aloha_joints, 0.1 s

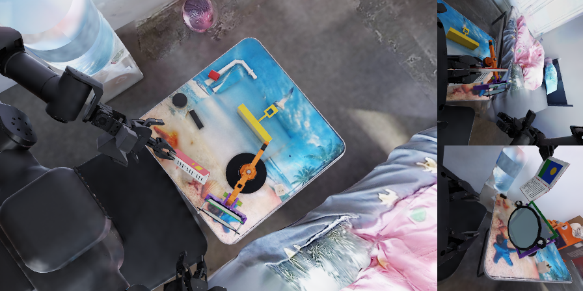R joints -36 -85 136 -115 -75 -46 14, 127 -247 149, 50 71 -49, 37 -69 -62, 59. L joints -12 70 -41 -155 42 37 -4, 281 22 343, 35 -80 -48, -93 -27 -24, 8. Camera 313 -153 1497, 7 9 -99, 78 -62 0
[-0.211, 1.214, -0.714, -2.704, 0.735, 0.646, -0.071, 0.07, -0.625, -1.487, 2.367, -1.998, -1.306, -0.805, 0.246, 0.56]

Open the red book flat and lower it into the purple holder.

[-0.233, 1.138, -0.683, -2.693, 0.865, 0.712, -0.024, 0.00, -0.625, -1.487, 2.367, -1.998, -1.306, -0.805, 0.246, 0.57]
